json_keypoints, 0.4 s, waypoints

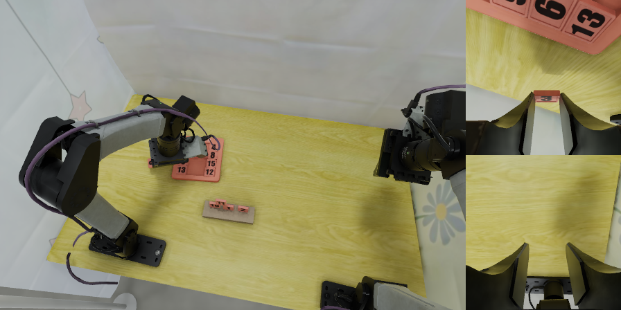R 264 -285 211, 46 3 -89, 2 -100 -2, 45. L 243 309 55, 7 24 -97, -88 -43 -17, 28. Camera -86 -3 781, 48 11 -87, 23 -97 0
{"right": {"points": [209.2, -287.7, 318.0, 263.7, -252.2, 212.1, 264.9, -316.9, 210.8]}, "left": {"points": [234.0, 280.4, 171.2, 221.5, 298.3, 50.8, 264.4, 319.2, 59.2]}}

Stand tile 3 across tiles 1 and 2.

{"right": {"points": [209.1, -287.7, 318.2, 263.5, -251.6, 212.3, 264.7, -317.6, 211.0]}, "left": {"points": [180.9, 174.1, 223.3, 222.0, 186.0, 109.6, 241.4, 213.8, 125.7]}}
